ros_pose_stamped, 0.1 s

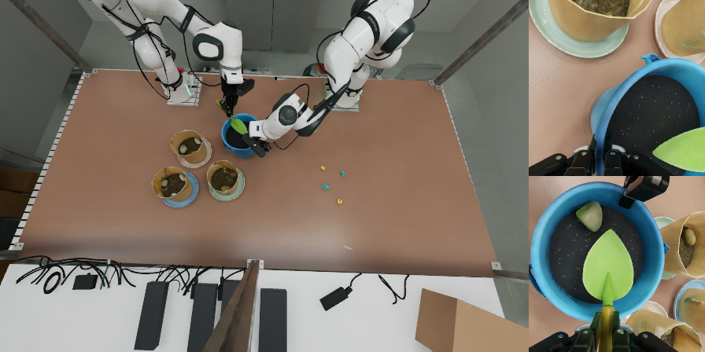R 291 -148 237, 42 -11 -90, 81 -40 42, 17. L 420 -22 165, -14 -37 -92, -62 -69 37, 11. Camera 875 27 1047, -31 0 -95, -3 100 1
right_pose: {position: {x: 0.2912, y: -0.1477, z: 0.2365}, orientation: {x: 0.822, y: 0.525, z: 0.150, w: 0.161}}
right_gripper: {position: 0.0167}
left_pose: {position: {x: 0.4202, y: -0.0221, z: 0.1653}, orientation: {x: 0.918, y: -0.340, z: 0.001, w: 0.203}}
left_gripper: {position: 0.0109}

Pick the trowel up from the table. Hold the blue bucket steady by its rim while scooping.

right_pose: {position: {x: 0.2933, y: -0.1463, z: 0.2198}, orientation: {x: 0.820, y: 0.528, z: 0.149, w: 0.163}}
right_gripper: {position: 0.0001}
left_pose: {position: {x: 0.4184, y: -0.0174, z: 0.1603}, orientation: {x: 0.918, y: -0.343, z: -0.006, w: 0.198}}
left_gripper: {position: 0.0001}
